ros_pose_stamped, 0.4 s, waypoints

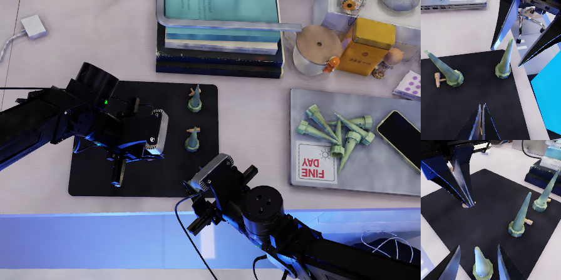R 242 -59 75, 65 63 -42, 70 -71 1, 39. L 288 16 75, -10 -75 -65, -99 13 0, 3. Camera 1 4 849, 38 -11 -92, -1 -99 11
right_pose: {position: {x: 0.2423, y: -0.0593, z: 0.0750}, orientation: {x: -0.780, y: -0.321, z: -0.499, w: 0.200}}
right_gripper: {position: 0.0394}
left_pose: {position: {x: 0.2880, y: 0.0164, z: 0.0747}, orientation: {x: 0.598, y: -0.684, z: 0.275, w: 0.315}}
left_gripper: {position: 0.0028}

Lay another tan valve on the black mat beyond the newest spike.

right_pose: {position: {x: 0.2321, y: -0.0897, z: 0.1345}, orientation: {x: -0.854, y: -0.350, z: -0.358, w: 0.141}}
right_gripper: {position: 0.0393}
left_pose: {position: {x: 0.2882, y: 0.0164, z: 0.0747}, orientation: {x: 0.597, y: -0.684, z: 0.275, w: 0.315}}
left_gripper: {position: 0.0000}
